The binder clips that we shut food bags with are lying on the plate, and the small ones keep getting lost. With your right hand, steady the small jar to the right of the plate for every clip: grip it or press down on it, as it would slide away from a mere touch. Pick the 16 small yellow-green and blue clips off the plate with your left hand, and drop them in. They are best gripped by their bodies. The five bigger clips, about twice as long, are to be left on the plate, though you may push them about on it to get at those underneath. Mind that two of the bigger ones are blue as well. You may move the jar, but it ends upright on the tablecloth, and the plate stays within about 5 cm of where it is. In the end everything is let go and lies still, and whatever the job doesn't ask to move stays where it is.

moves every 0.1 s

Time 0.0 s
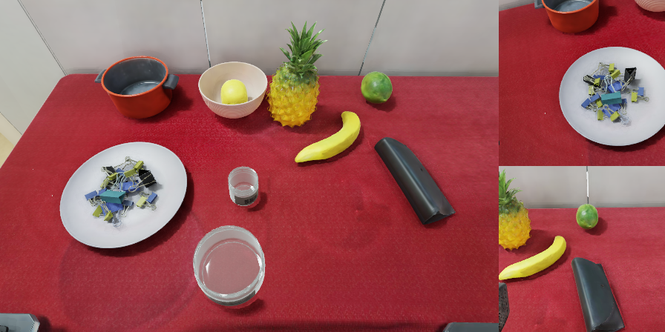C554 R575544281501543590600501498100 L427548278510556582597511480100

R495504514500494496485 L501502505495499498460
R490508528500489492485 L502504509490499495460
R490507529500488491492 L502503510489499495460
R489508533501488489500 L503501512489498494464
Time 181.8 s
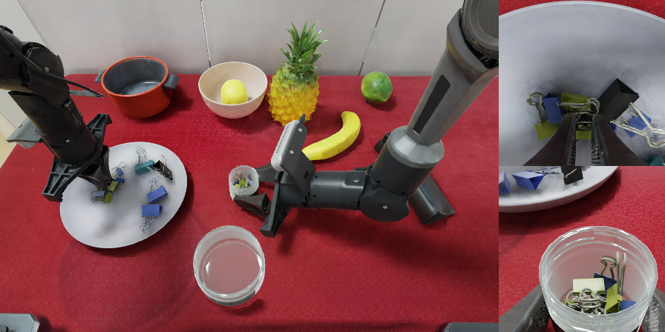C554 R496609317416544531535501594051 L434608319500600498516502599006

L500500500500500500495
hold
hold
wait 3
L500487500
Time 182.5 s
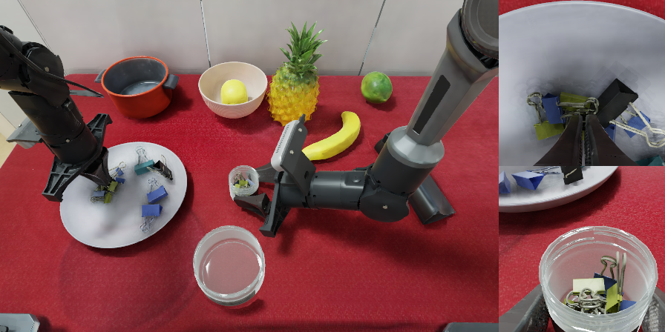C554 R496609317416544531535501594051 L434608319500600498516502599001

L500473500
L500461500
L500456502
L500468503
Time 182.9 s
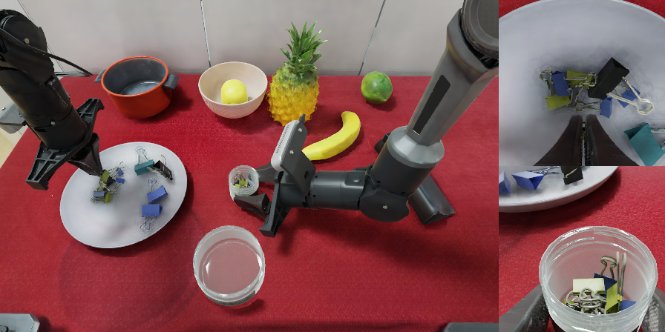C554 R496609317416544531535501594051 L434599318500600498516502599001

L500482502
L499492502
L499494503
L499494503
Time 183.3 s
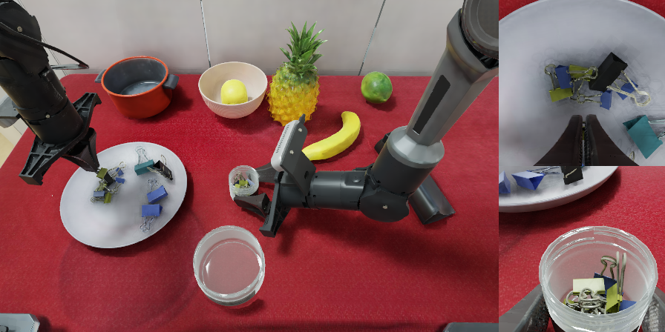C554 R496609317416544531535501594051 L434596318500600497516503599001

L499494503
L499495503
L500497503
L500499501
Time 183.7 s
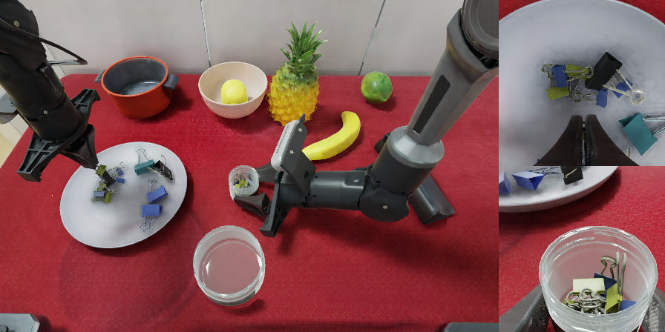C554 R496609317416544531535501594051 L434595319500600498517502599001

hold
hold
hold
L514494500500502499500
L528488499500503497500
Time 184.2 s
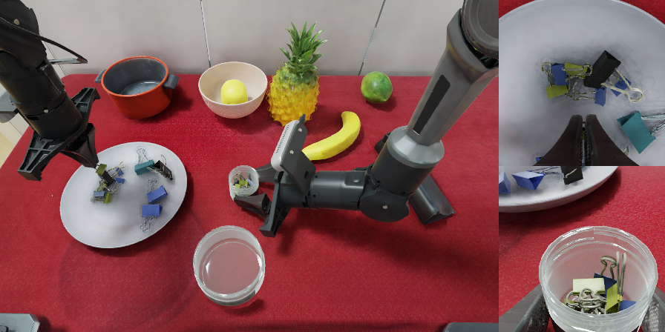C554 R496609317416544531535501594051 L434595319500600498516502599001

L535485499500503496500
L541488498500505494500
L545492497500506493500
L545495497500506492500
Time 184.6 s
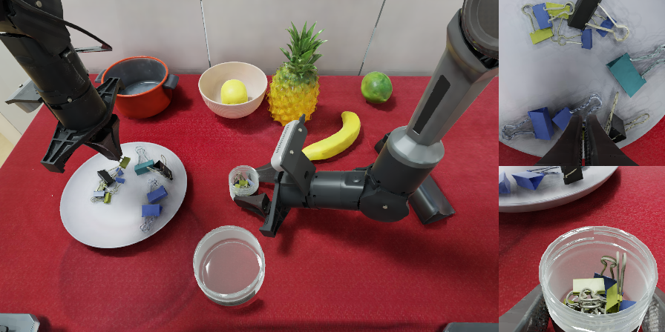C554 R496609317416544531535501594051 L446590319504600499522500598001

L546497497500506491500
L547500497499506491500
L546502497499507492500
L547504498500508492500
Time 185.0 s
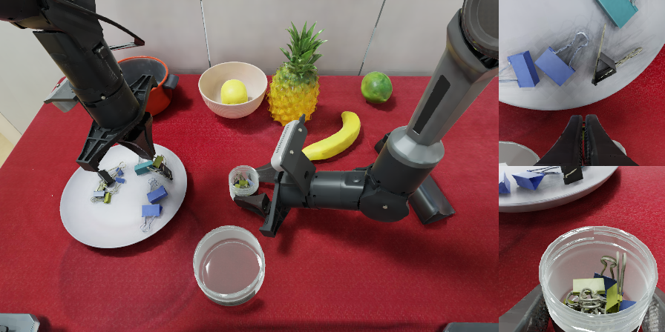C554 R496609317416544531535501594051 L462589318514599498529498596001

L548506498501508491500
L547506499501507491500
L547508500502507491500
L547509500502507491500
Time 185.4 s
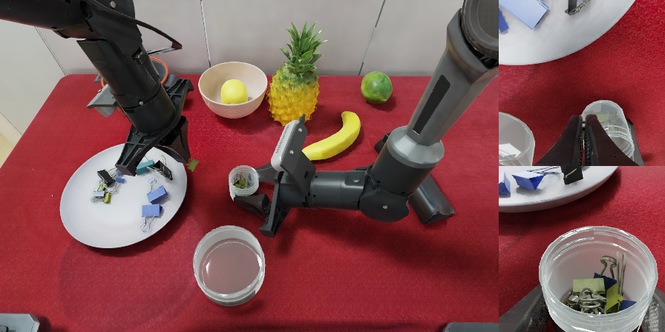C554 R496609317416544531535501594051 L476591317522598498536494593001

L544510500502507491500
L532508500502505493500
L527508500502504495500
L524509500502503496500
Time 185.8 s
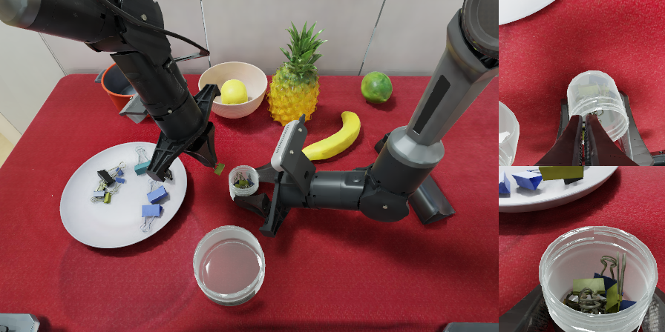C554 R496609317416544531535501594051 L484593317528596498540491591001

L523510501501503496500
L521509501501503496500
L518508501501502496500
L516507500501502497500
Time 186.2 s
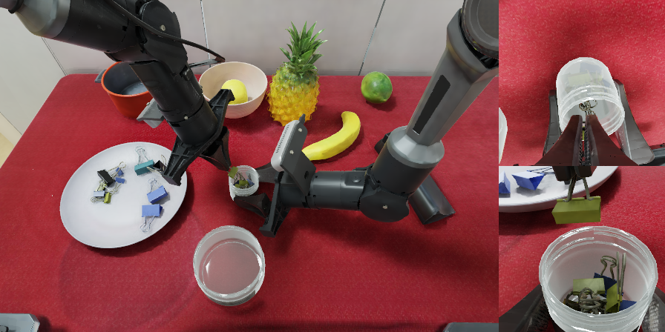C554 R496609317416544531535501594051 L490595317530595497542489590001

L515506500501502497500
L514506500501502497500
L514506501501502497500
L512505501
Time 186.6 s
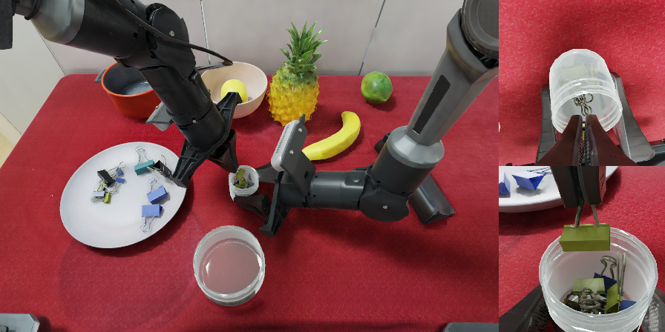C554 R496609317416544531535501594051 L493596317532595497543488589001

L510504500
L507503500
L506503500
L505503501
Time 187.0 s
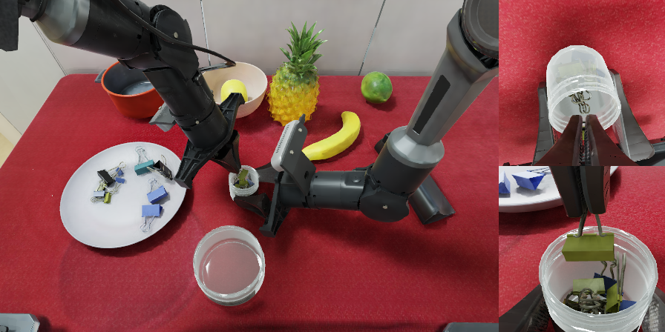C554 R496609317416544531535501594051 L494597317533594497543488589001

L505503501
L504502500
L503501500
hold
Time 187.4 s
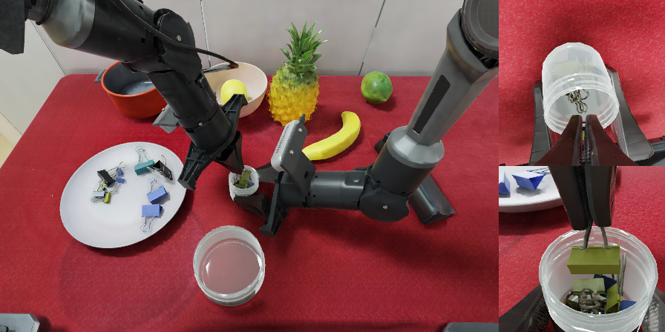C554 R496609317416544531535501594051 L495597317534594497544487589001

hold
hold
hold
L500500500500500500527
L500500500500500500527
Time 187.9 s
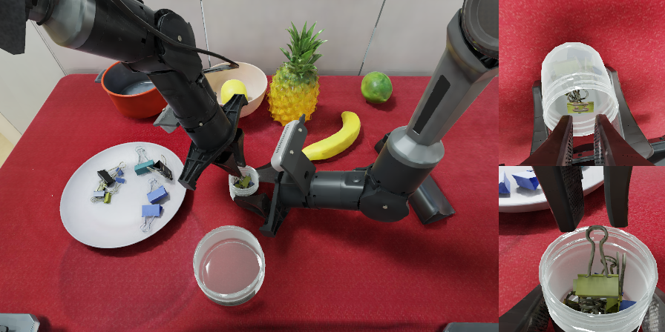C554 R496609317416544531535501594051 L495597317534594497544487589019

L500500500500500500516
hold
hold
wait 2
L488496501503505502500
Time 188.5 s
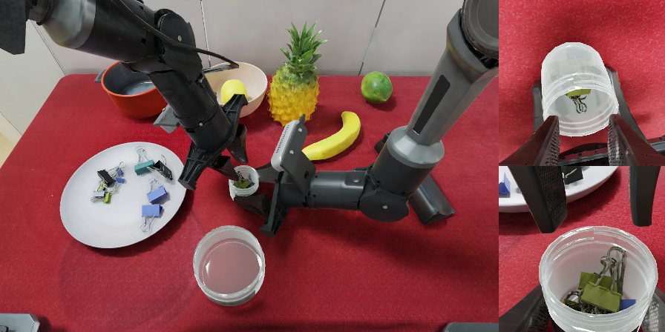C554 R496609317416544531535501594051 L495597317534594497544487589027

L475493502505511503500
L468492502507517505500
L465493501507520506500
L466495499506522507500
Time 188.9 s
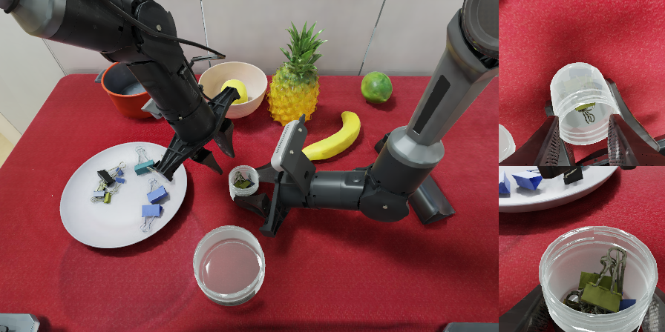C554 R496609317416544531535501594051 L488595319531595500559481578027

L466497497506523508500
L466498497506523508500
L466498497506523508500
L466498498505523508500
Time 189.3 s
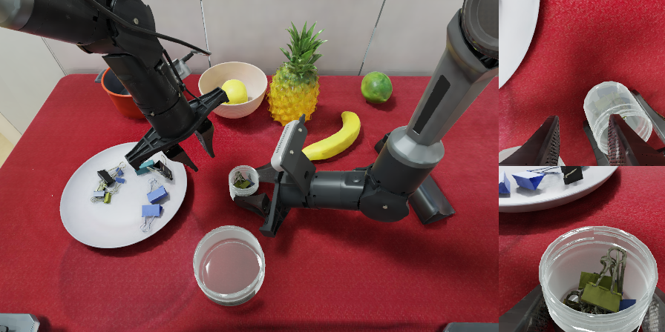C554 R496609317416544531535501594051 L480594320525597500578480559027

L466498498505523508500
L466499497504524508500
L466499497504524508500
L467500497503524508500
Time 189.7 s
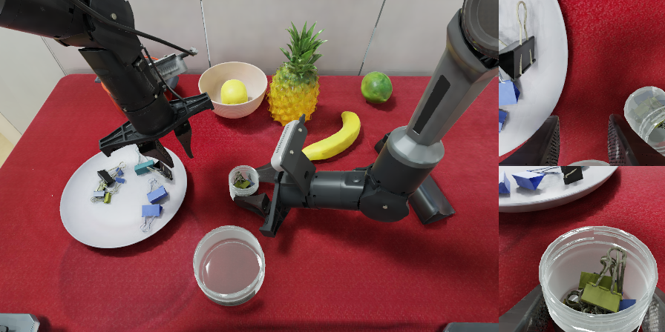C554 R496609317416544531535501594051 L472593320519598501590482539027

L467500497503523508500
L466500497503523508500
L466500497503523508500
L466500497502524508500
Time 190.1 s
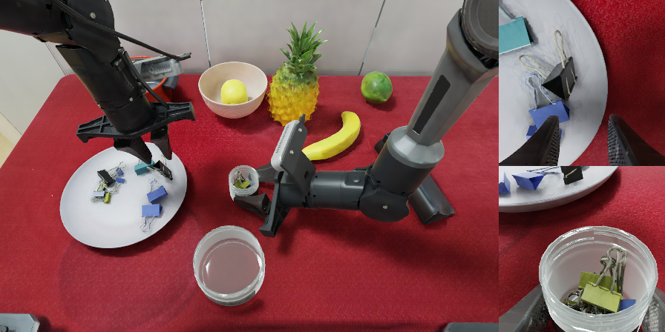C554 R496609317416544531535501594051 L463593321513599502598487513027

L466501497502524508500
L467501497501524509500
L467502497501523509500
L467502497500523508500
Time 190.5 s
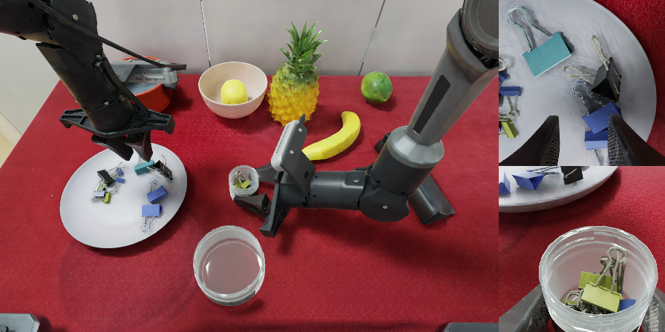C554 R496609317416544531535501594051 L453594322505600502598495483027

L466502497500523508500
L467503496500524508500
L467503496499524509500
L476502496499516506500
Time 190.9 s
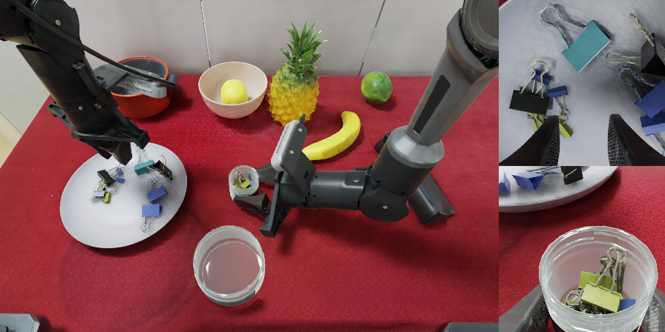C554 R496609317416544531535501594051 L445595322500600502592501460027

L478502497499514506500
L479503497499513505500
L479503496499513505500
L483502496499510504500
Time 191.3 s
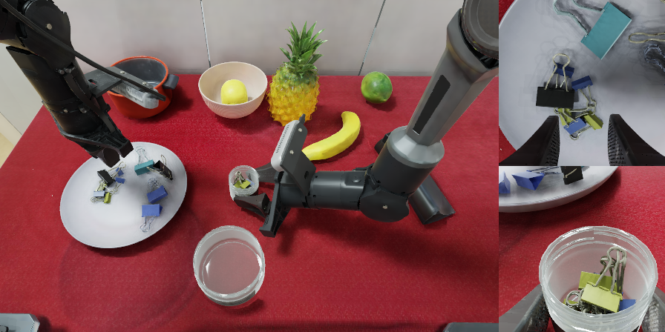C554 R496609317416544531535501594051 L440595322495600502583505445027

L486502497499508504500
L487502498500507504500
L486503498500508504500
L485504497499508503500
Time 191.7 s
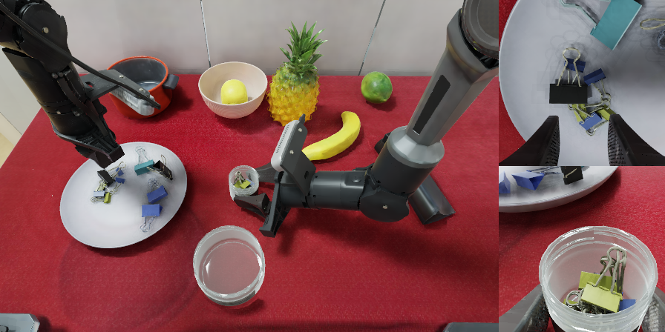C554 R496609317416544531535501594051 L437596322493600503578507438027

L485504497499508503500
L487504497499507503500
L490503497499504503500
L492503496499502502500
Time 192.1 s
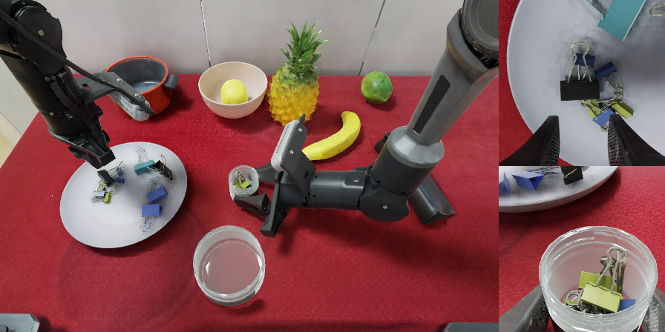C554 R496609317416544531535501594051 L435596323491600503573509433027

L493503496
L494503496
L494502495
L494502495
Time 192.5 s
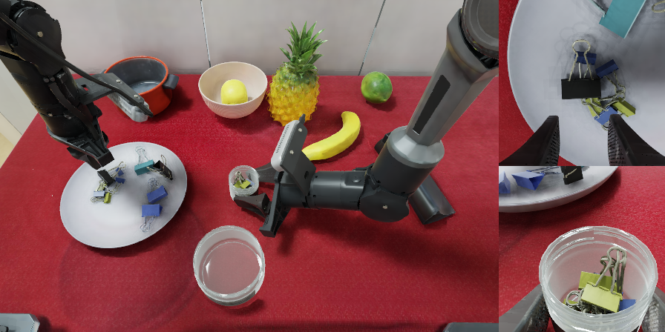C554 R496609317416544531535501594051 L434597322491600503573509432027

L495502496
L497501498
hold
hold
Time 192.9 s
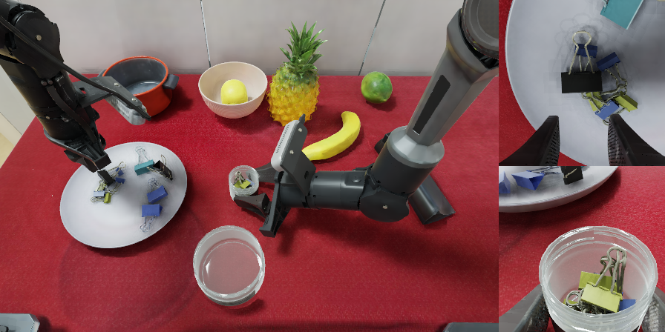C554 R496609317416544531535501594051 L433597321490599502573509432027

hold
L499506501500499500517
L498513502500499500517
L497518502499499499508
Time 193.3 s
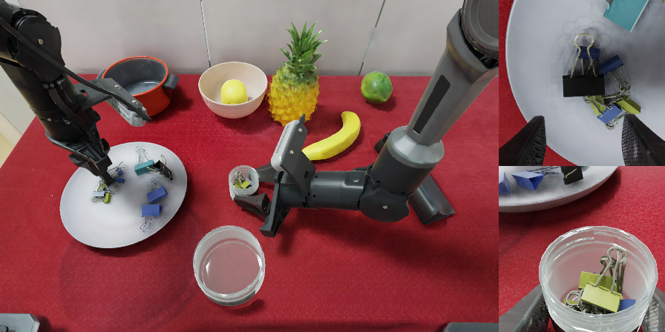C554 R496609317416544531535501594051 L433599322490599502573509432044

L498521501
L498520500
L499518500
L499515500
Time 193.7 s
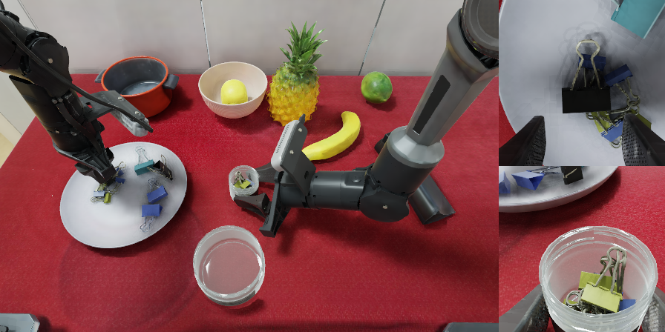C554 R496609317416544531535501594051 L432605322491600502574508433044

L500510500
L500509500
L500509500
L499511499
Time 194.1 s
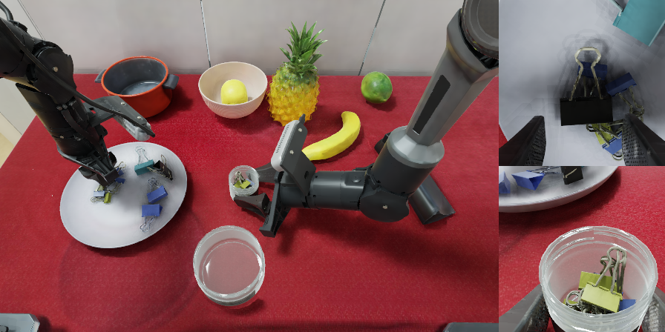C554 R496609317416544531535501594051 L432608322491600502574508433044

L499511499
L499510499
L500506500
L500504499
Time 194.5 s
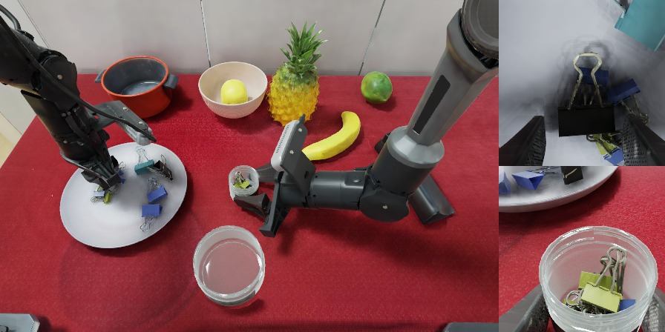C554 R496609317416544531535501594051 L432610322491600502573508432044

L500502499
L500502499
L500502499
L500502499
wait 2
